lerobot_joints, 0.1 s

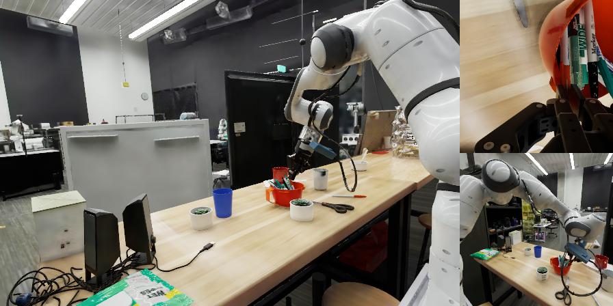R joints -6 29 -35 -104 51 117 -55, 564 -300 100, 24 36 -90, 16 90 40, 11. Camera -23 545 351, 76 -64 -13, -65 -76 -5
{"j1.pos": -5.7, "j2.pos": 28.5, "j3.pos": -35.1, "j4.pos": -104.1, "j5.pos": 50.7, "j6.pos": 117.4, "j7.pos": -55.3, "grip.pos": 13}

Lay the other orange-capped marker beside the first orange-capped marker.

{"j1.pos": -6.5, "j2.pos": 29.3, "j3.pos": -35.8, "j4.pos": -99.9, "j5.pos": 49.7, "j6.pos": 114.3, "j7.pos": -53.3, "grip.pos": 0}
